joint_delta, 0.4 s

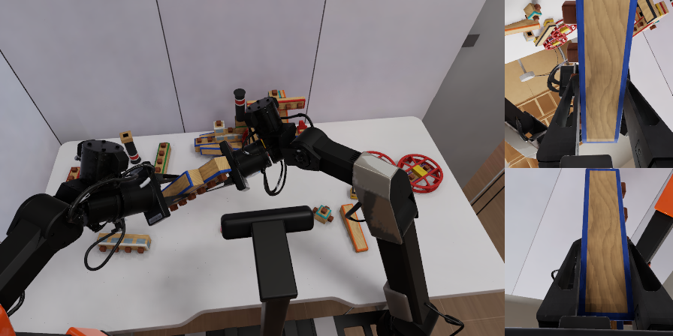R joints 44 117 -111 25 50 125, 261 100 248, -16 93 -34, -85 -30 -43, 31. L joints -33 73 -81 40 -14 -136, 231 139 277, 52 -65 -55, 85 30 44, 31. Camera -175 45 830, 62 -7 -78, -11 -99 0

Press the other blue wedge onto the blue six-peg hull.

R501494515489494499520 L499496508493503502469
